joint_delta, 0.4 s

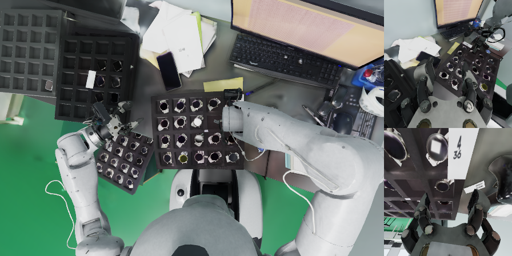R joints 27 -78 -56 -97 79 36 19, 366 -113 47, 0 0 -100, 3 -100 0, 95. L joints 93 -58 -108 -109 25 -54 -47, 402 246 229, 54 -80 -28, -81 -58 10, 60. Camera 346 -75 991, -1 15 -99, -1 -99 -15

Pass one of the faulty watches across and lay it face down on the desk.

R497486511510510510502479 L500500500500500500500499
